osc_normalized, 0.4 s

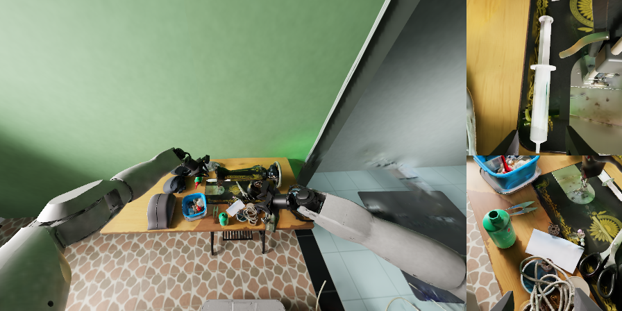R 479 -48 184, 32 72 -62, 92 -40 0, 39. L 711 216 87, 7 -63 -77, -100 -9 -1, 32. Base. Camera 156 61 788, 71 0 -70, 0 -100 0

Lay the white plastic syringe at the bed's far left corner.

[0.000, 0.000, 0.000, 0.000, 0.000, 0.000, 0.11, -0.027, 0.179, 0.117, -0.053, -0.005, 0.117, 0.27, 0.000, 0.000, 0.004]
